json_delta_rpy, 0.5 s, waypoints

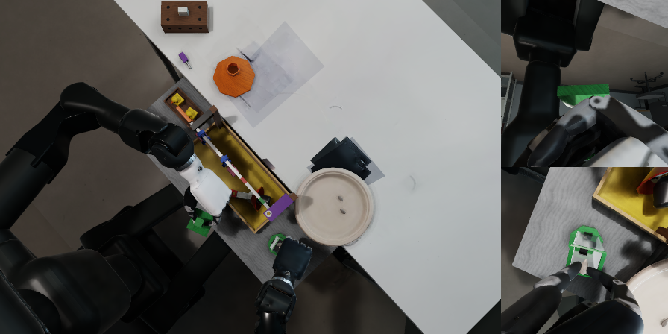R 435 -210 45, -4 3 -100, 82 57 -1, 6, tips -9 92 176, -14 122 186, -23 87 125, -40 84 125, -57 84 116. L 316 -23 167, -71 -37 -60, 45 -89 2, 16, tips 21 100 168, 22 143 173, 26 104 118, 46 107 114, 62 108 107. Camera 437 -63 1102, 6 8 -100, 80 -61 0

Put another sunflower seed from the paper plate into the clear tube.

{"right": {"position": {"x": 0.3, "y": -0.8, "z": 0.5}, "rotation": {"roll": -0.1, "pitch": -0.1, "yaw": 0.0}, "grip": 0.14, "thumb": {"thumb_x": -0.3, "thumb_y": -0.5, "thumb_z": 0.2}, "index": {"index_x": -0.1, "index_y": 0.6, "index_z": 0.2}}, "left": {"position": {"x": 0.1, "y": -0.1, "z": -0.1}, "grip": 0.00, "thumb": {"thumb_x": 0.1, "thumb_y": -0.4, "thumb_z": 0.1}, "index": {"index_x": 0.0, "index_y": -0.4, "index_z": -0.1}}}
